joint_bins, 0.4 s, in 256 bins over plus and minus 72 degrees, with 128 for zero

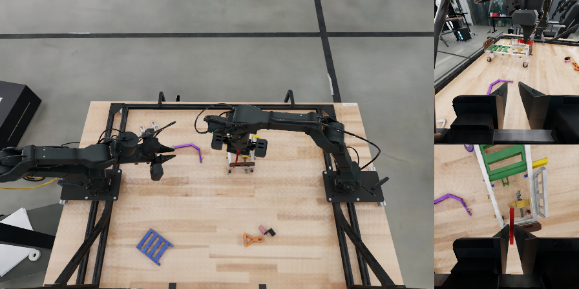R joints -11 121 110 -77 0 88, 88 -56 129, 1 0 -100, -18 -98 0, 7. L joints 18 47 12 8 1 0, 86 185 127, 26 -85 -46, -95 -30 1, 19. Camera -318 14 1017, 44 1 -90, 1 -100 0

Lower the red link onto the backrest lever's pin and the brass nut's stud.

118 133 119 142 127 98 0 128 128 128 128 128 128 59
